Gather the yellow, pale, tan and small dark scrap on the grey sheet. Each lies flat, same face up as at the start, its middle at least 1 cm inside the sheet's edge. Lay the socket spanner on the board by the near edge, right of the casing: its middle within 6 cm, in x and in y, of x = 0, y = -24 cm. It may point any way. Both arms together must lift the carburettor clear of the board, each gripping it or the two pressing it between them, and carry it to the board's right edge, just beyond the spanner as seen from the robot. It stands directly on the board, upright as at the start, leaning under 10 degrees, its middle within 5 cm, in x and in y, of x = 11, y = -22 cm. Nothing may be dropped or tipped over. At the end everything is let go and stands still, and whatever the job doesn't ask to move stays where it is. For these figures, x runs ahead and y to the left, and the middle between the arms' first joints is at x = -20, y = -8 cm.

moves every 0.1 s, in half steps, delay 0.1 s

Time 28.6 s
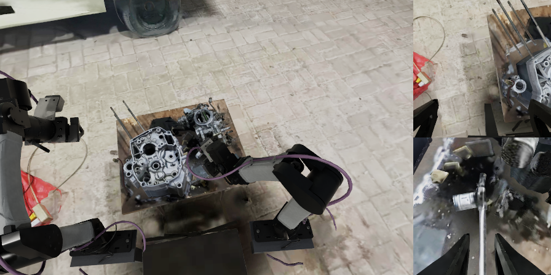C559 R504713355466573559575484564025 L396647343497590544600500507090

R502514499
R502512499501498502500
R505516496
R506522492497498497500
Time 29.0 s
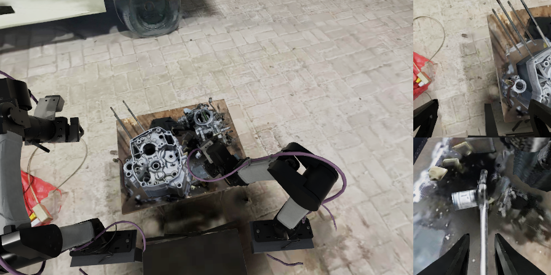C559 R503715355465573559575484564025 L396647343497590544600500507090

R508524491
R508520494
R508514494
R506510495
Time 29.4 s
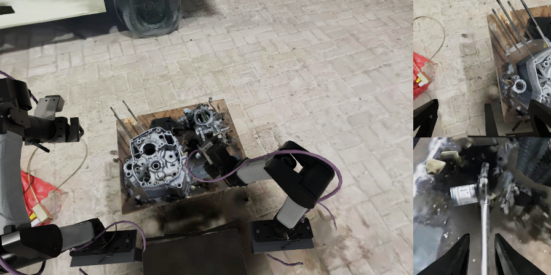C559 R504718355466574558575483564025 L396647343497590544600500507090

R505508493
R505508496
R506508495
R505506496
